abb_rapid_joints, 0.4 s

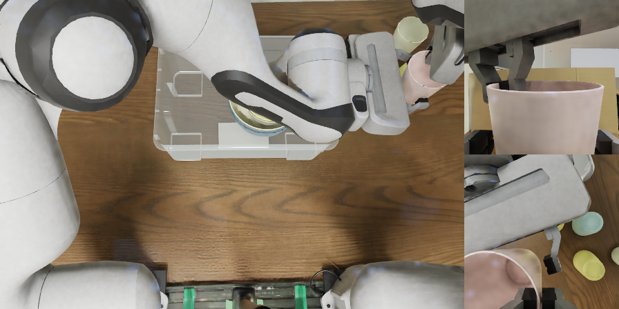R joints -6 -12 -5 -140 0 121 -37, 423 -329 293, -12 4 -99, 94 -31 -13, 4. L joints 5 45 -58 -115 -118 140 -143, 390 -314 253, 3 -100 -1, -100 -3 0, 78. Camera 30 38 891, 32 -1 -95, 0 -100 1
T_ROB_R: MoveAbsJ [-6.0,-11.6,-4.8,-140.1,0.0,121.2,-37.4], vmax, fine, tool0;
T_ROB_R: g_MoveTo 3.8;
T_ROB_L: MoveAbsJ [5.4,45.1,-57.7,-115.4,-118.5,139.6,-142.6], vmax, fine, tool0;
T_ROB_L: g_MoveTo 77.5;

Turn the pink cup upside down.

T_ROB_R: MoveAbsJ [-6.0,-11.6,-4.8,-140.2,0.0,121.2,-37.4], vmax, fine, tool0;
T_ROB_R: g_MoveTo 0.0;
T_ROB_L: MoveAbsJ [5.4,45.2,-57.6,-115.8,-119.6,139.0,-141.5], vmax, fine, tool0;
T_ROB_L: g_MoveTo 71.8;
